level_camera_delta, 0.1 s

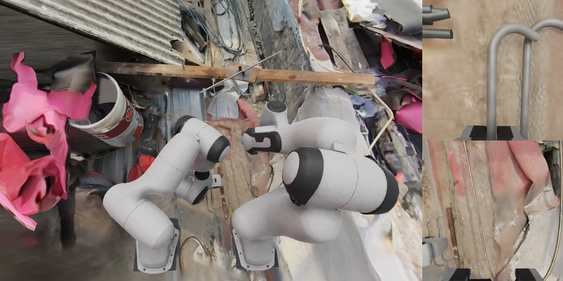R 236 938 538, 0 100 0, 100 0 2, 34. L -21 1302 466, 4 99 11, 99 -5 9, 7. Camera 1216, 1 86 52, 100 -1 0

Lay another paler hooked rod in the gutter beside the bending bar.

R500500500500500500502 L502493502502500500493
